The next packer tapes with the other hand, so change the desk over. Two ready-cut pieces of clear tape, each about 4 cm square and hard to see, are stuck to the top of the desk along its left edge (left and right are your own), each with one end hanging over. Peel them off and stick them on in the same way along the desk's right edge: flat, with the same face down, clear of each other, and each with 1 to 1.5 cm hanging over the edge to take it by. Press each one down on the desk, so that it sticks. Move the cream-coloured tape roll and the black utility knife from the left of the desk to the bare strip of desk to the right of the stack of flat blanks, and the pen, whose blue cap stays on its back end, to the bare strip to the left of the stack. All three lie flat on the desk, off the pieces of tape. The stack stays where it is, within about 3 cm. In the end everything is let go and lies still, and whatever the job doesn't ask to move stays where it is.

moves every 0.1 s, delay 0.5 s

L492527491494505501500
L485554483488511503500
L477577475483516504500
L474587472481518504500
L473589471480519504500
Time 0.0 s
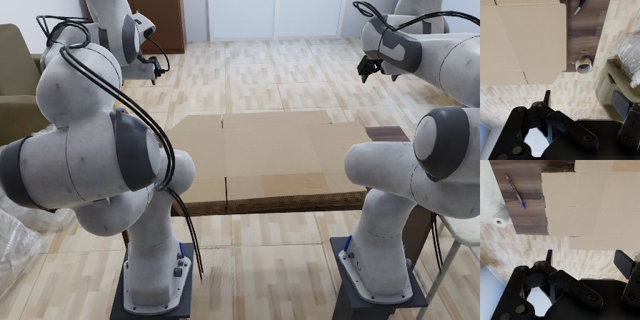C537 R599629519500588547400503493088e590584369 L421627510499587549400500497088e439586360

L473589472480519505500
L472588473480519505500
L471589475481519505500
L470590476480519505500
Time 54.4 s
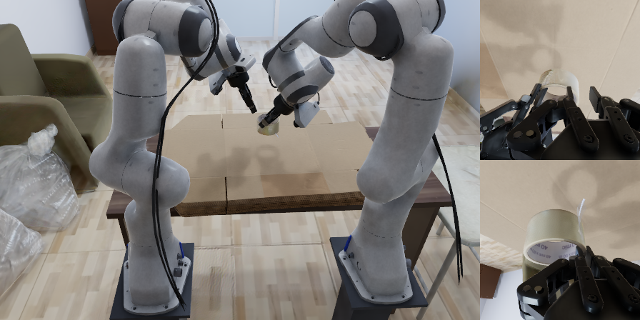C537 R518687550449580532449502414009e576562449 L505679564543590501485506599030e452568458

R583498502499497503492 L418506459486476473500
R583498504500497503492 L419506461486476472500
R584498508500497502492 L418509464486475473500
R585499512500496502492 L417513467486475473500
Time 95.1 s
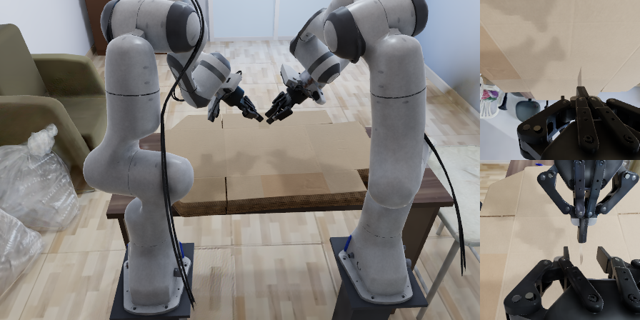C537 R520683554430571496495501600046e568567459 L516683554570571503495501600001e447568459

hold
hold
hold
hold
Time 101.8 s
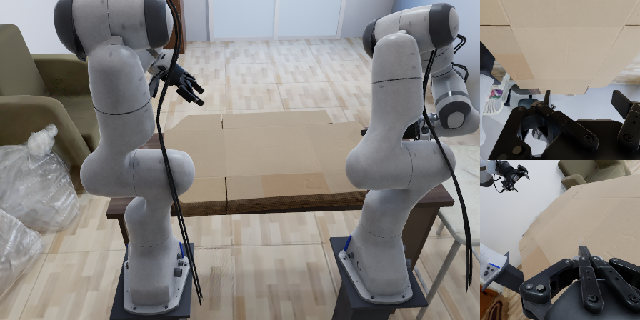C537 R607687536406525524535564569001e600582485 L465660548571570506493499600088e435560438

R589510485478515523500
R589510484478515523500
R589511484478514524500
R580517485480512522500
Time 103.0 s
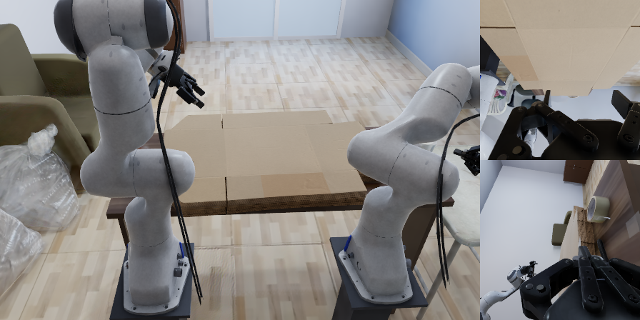C537 R684697522427504568510599505001e651615477 L466661546570571503495500600088e435560438

R500517500498497501500
R502509500498497500500
R501506499498498500500
R500507499498498501500
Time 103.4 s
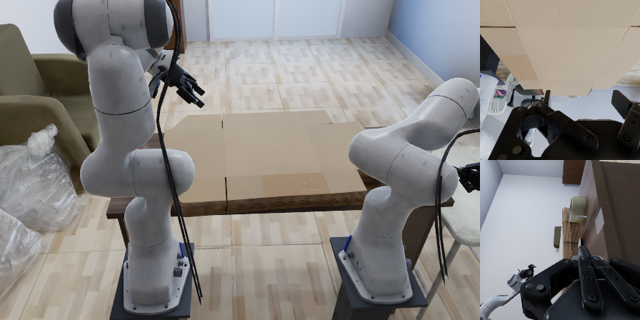C537 R684716522428502569504600502001e656628475 L466661546570571503495500600088e435560438

R498508498498498501500
R498508498498498502500
R498507498498498502500
R499504498
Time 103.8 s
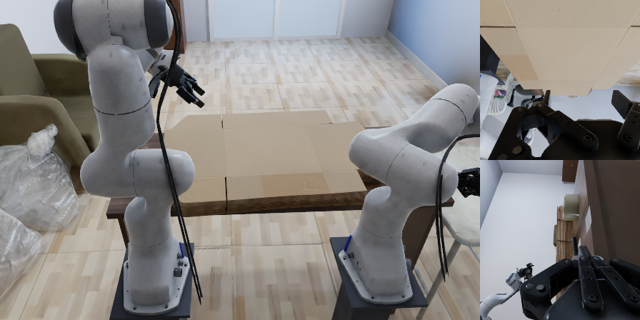C537 R684720523427502568504600502001e657633475 L466661546570571503495500600088e435560438

hold
R500498499
R500497499
R499496499
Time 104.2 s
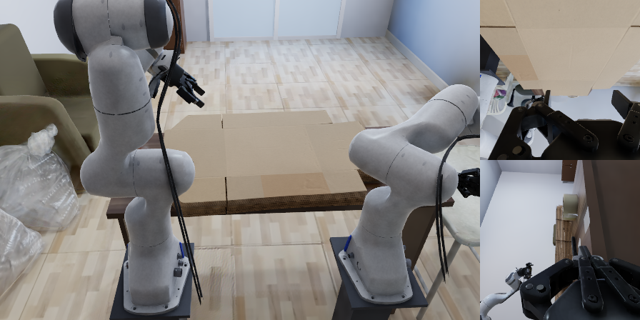C537 R684721523426502568504600501001e657634474 L466661546570571503495500600088e435560438

R499497499
R498497499
R498497499
R499497499
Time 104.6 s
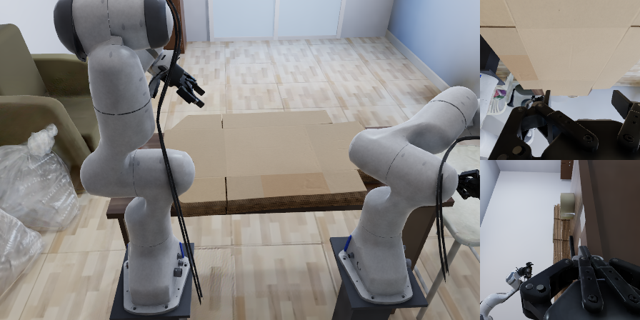C537 R684723522426502567503600500001e657635474 L466661546570571503495500600088e435560438

R499498499
R499499499
hold
hold
R498504499
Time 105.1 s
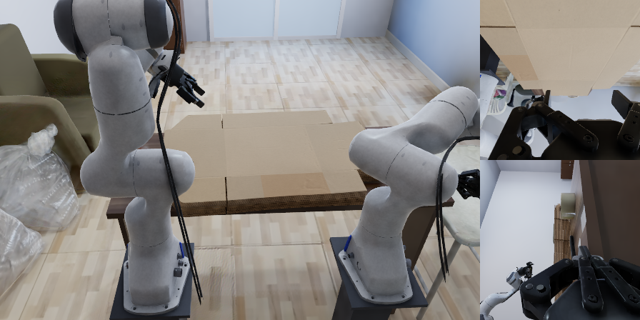C537 R684722522426502567503600500001e657635474 L466661546570571503495500600088e435560438

R496508499
R495510499
R494512499
R493511500
R492510501
R493508502
R493506502
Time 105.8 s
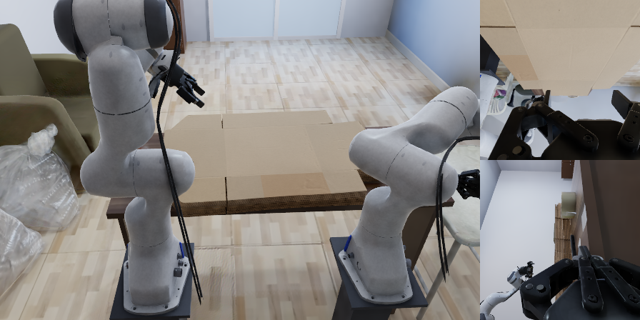C537 R684722522425502567502600500001e657635474 L466661546570571503495500600088e435560438

R494506502
R495505502
R495505503
R495505503
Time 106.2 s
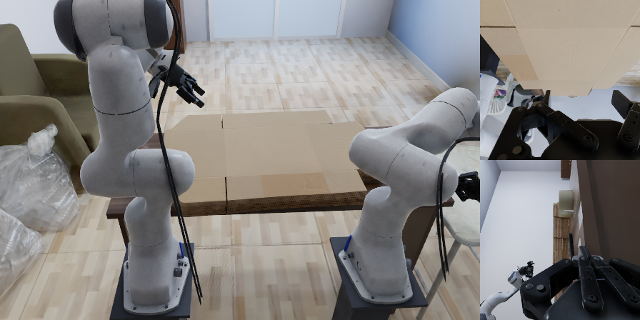C537 R683724521425501566501600499001e657636474 L466661546570571503495500600088e435560438

R496505502
R498504502
R500504502
R501503501
hold
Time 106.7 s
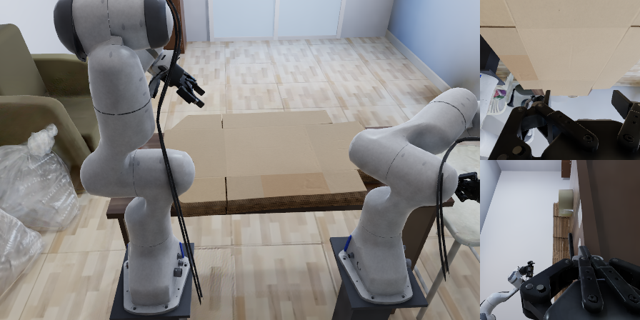C537 R682725521425501566501600500001e657637474 L466661546570571503495500600088e435560438

hold
hold
hold
hold
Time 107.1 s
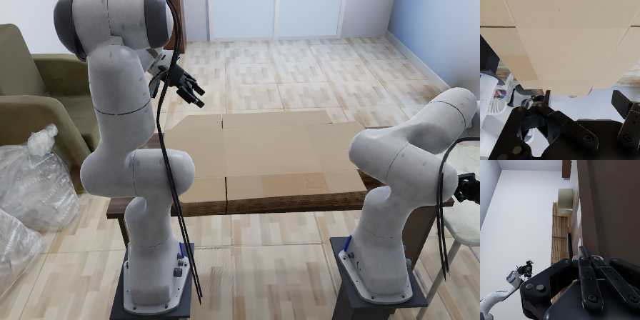C537 R681726522425501566502600501001e657637475 L466661546570571503495500600088e435560438

hold
hold
hold
hold
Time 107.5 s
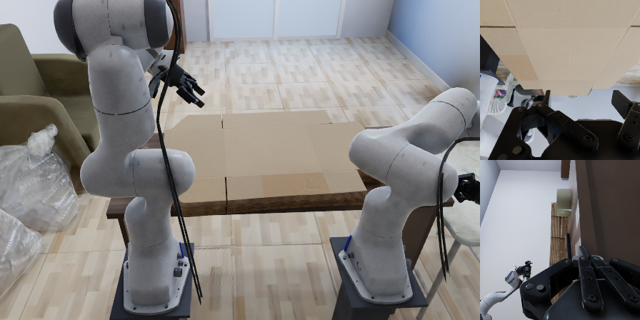C537 R681726522425502567503600500001e657637475 L466661546570571503495500600088e435560438

R500498500500500500522
R500498500500500500522
R500499500500500500519
R500499501500500500509
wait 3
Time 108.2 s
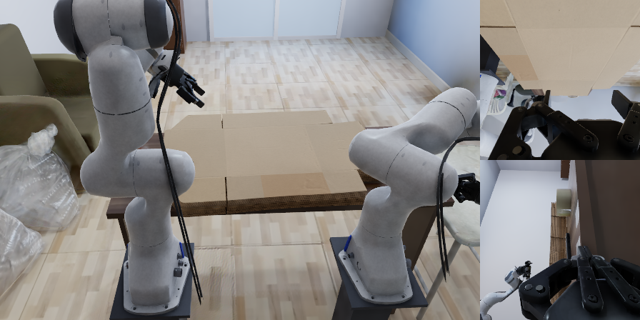C537 R681726522425502567503600500008e657637475 L466661546570571503495500600088e435560438

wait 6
R507500500
R514501500
R524501501
R532500501
R533496501
R529493500
R518492499496495491500
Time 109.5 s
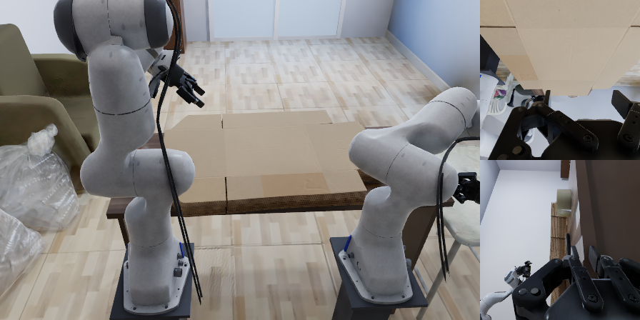C537 R681726522425502567503600500023e657636474 L466661546570571503495500600088e435560438

R508492500492490481500
R501490500488486472500
R497484502487484467500
R491482503487484465490
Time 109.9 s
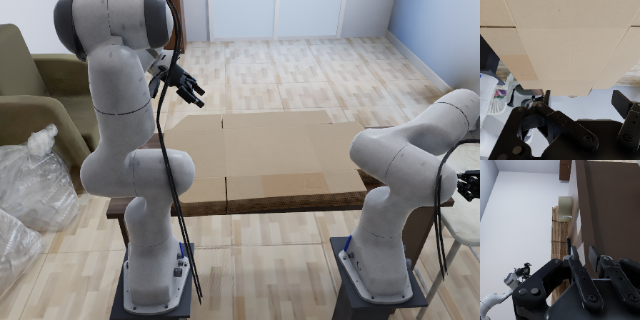C537 R689724523426504568505600500023e659636472 L466661546570571503495500600088e435560438

R487484501487486464490
R481490500488487464493
R476495498489488464500
R471498498489488465500
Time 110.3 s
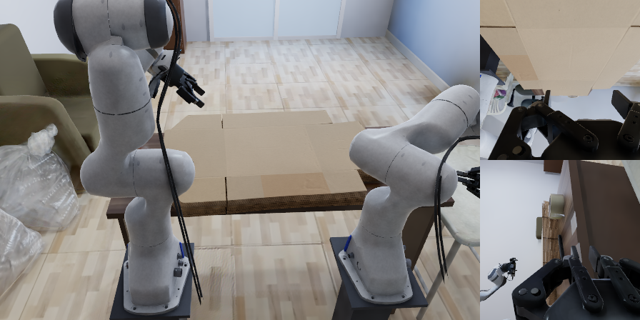C537 R693722522423522560522597494023e656631474 L466661546570571503495500600088e435560438

R469499497490488465500
R469498497490488465500
R470496497490487465500
R472495498490487465500
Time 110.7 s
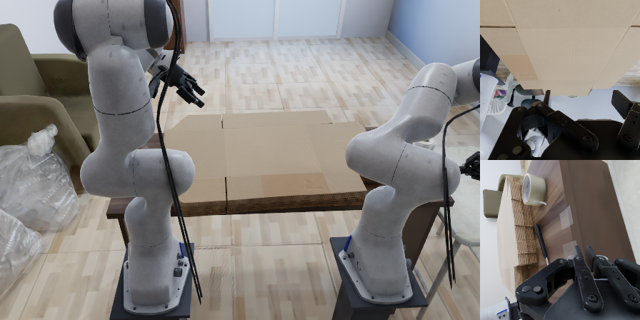C537 R691719524430558542558580487013e640613486 L466661546570571503495500600088e435560438

R474494499490487465500
R477494499491488467500
R480494499491488468500
R488499498493491478500
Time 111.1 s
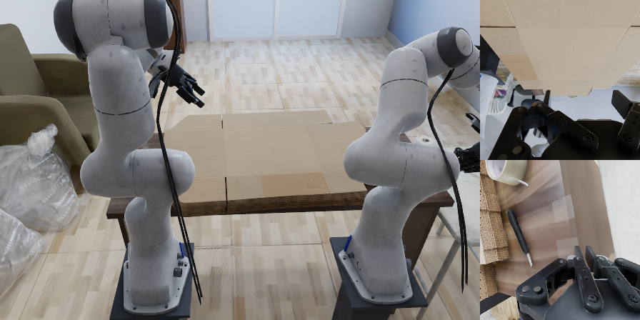C537 R684720524453585524585551488013e616599494 L466661546570571503495500600088e435560438

R496504499495494486500
R506501500497498493500
R514498501499501496500
R515496504
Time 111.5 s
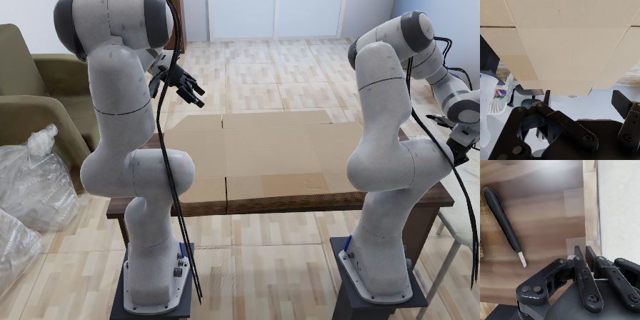C537 R675721525484598509599516497013e590591495 L466661546570571503495500600088e435560438

R513496506
R512496507
R512496508
R511496508
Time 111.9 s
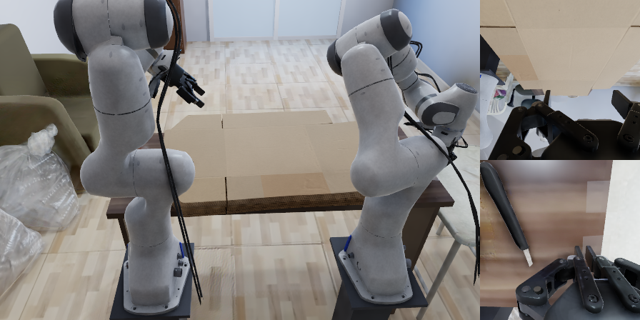C537 R670724523498600501600502505013e578591493 L466661546570571503495500600088e435560438

R509496507
R505498505
R502499503
hold
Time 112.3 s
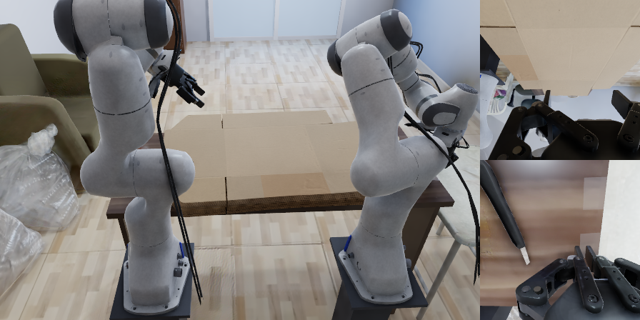C537 R671724522499600501600501505013e578591494 L466661546570571503495500600088e435560438

R498501500
R497500500
R496500500
R497500500
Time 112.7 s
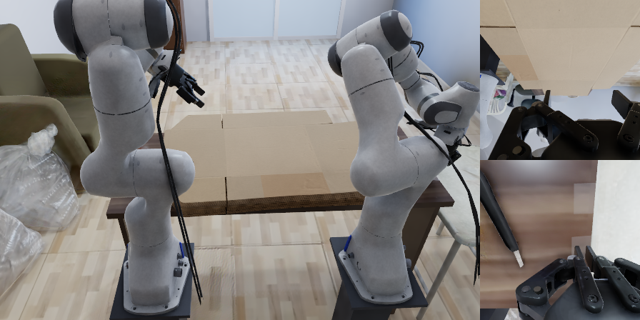C537 R674722524501600502600499504013e578592494 L466661546570571503495500600088e435560438

R497500501
R498499501
hold
hold
